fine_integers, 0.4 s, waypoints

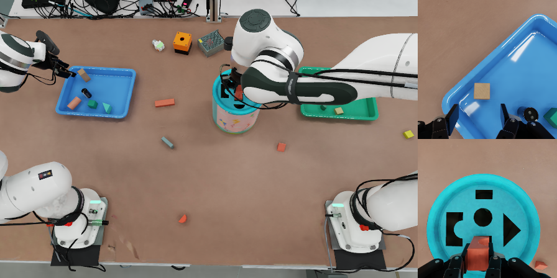R 396 -85 242, 12 0 -99, 1 -100 0, 29. L 585 655 100, 28 -32 -91, -76 -65 0, 63. Camera -98 3 1024, 36 2 -93, 1 -100 -2
39636,-8513,24240,31349,176,1885,2915,58480,65476,10026,26409,-12072,5831,6251

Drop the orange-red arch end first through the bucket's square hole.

39455,-8725,24240,31328,82,1795,0,58287,65374,10127,26324,-12232,5773,6212
